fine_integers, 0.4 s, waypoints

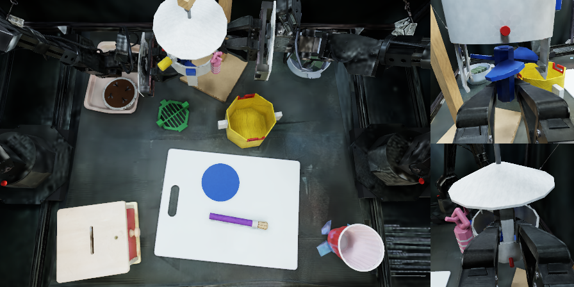R 205 -9 269, 11 99 -2, 99 -11 0, 14. L 217 59 149, -6 -99 13, -100 5 -8, 17. Camera -117 2 721, 24 -2 -97, -1 -100 1
20511,-898,26870,-13016,-11719,-12781,1375,21742,5909,14942,10299,-11895,12810,1749

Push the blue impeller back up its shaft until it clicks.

20526,-896,26870,-13014,-11716,-12782,0,21909,4289,14747,10392,-11888,12762,0
